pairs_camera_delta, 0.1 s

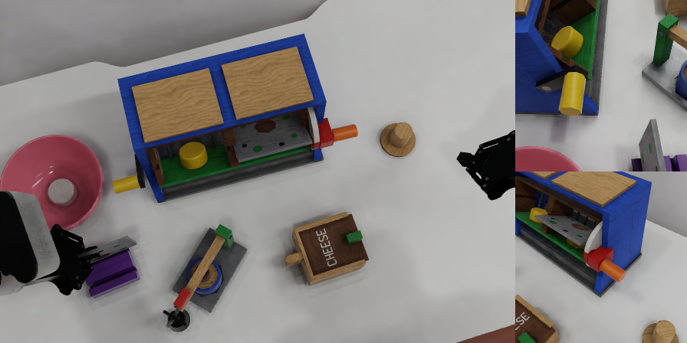R 269 -15 814, -57 -13 81, 54 -81 25, 0. L -229 113 860, 42 -1 91, 39 90 -17, 5. Camera 947, 0 -29 -96

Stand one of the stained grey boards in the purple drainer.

L: position x=+2 y=+1 z=+2 rotation rx=+0.1 ry=+0.1 rz=-0.2 grip=-5
